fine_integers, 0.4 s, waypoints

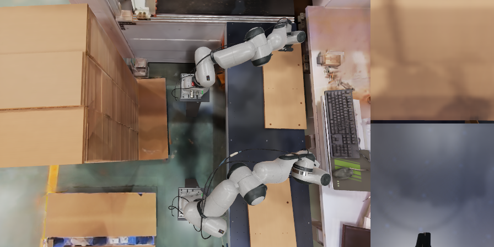R 635 -148 98, -3 20 -98, 100 9 -1, 2. L 657 874 9, -1 49 -87, -100 0 1, 84. Camera -114 -91 1513, 0 15 -99, 100 2 0
63549,-14817,9801,-20061,-22003,-1990,161,65669,87414,941,-19317,19463,5211,8442

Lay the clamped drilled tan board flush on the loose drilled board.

63562,-14798,9779,-20045,-22015,-2004,222,63118,79871,-793,-19864,19302,5028,8384
